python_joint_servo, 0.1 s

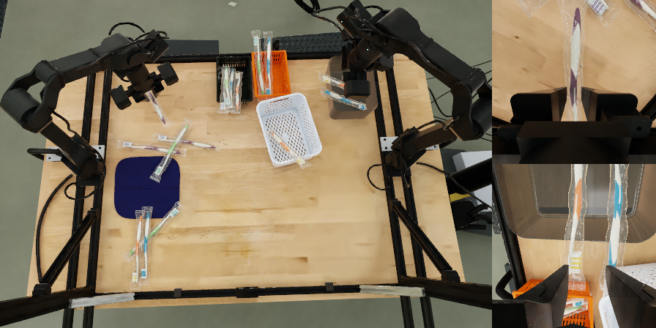R joints -51 83 74 -72 -1 131, 213 -281 175, 14 11 -98, -99 3 -14, 26. L joints 49 94 62 -58 0 -70, 207 275 72, 0 0 -100, -48 88 0, 17. Camera -270 3 1027, 26 -1 -96, -3 -100 0
right.servo_j([-0.886, 1.445, 1.299, -1.256, -0.013, 2.279])
right.gripper.move(0.026)
left.servo_j([0.853, 1.644, 1.080, -1.008, -0.003, -1.223])
left.gripper.move(0.017)

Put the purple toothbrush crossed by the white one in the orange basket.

left.servo_j([0.803, 1.679, 1.203, -1.063, -0.001, -1.249])
left.gripper.move(0.000)
